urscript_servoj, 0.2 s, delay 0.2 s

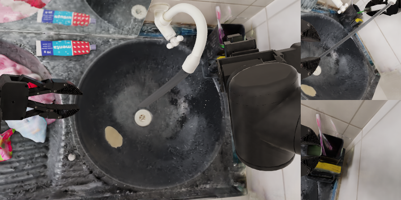R joints 27 -157 -20 -130 119 -51 -12, 479 -332 178, 46 -37 -80, -88 -27 -39, 21. L joints -18 51 -31 -112 13 -8 -58, 368 43 106, 0 -90 -43, -87 21 -44, 31. Camera 286 -5 726, 12 -21 -97, -4 -98 20
servoj([0.4713, -2.7391, -0.3436, -2.2732, 2.0760, -0.8836, -0.2023]) # right
rq_move(205) # right
servoj([-0.3142, 0.8940, -0.5473, -1.9546, 0.2246, -0.1322, -1.0180]) # left
rq_move(180) # left

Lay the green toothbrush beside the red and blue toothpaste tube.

servoj([0.1259, -2.7575, -0.2803, -2.3923, 2.0962, -0.7730, -0.4009]) # right
rq_move(255) # right
rq_move(183) # left
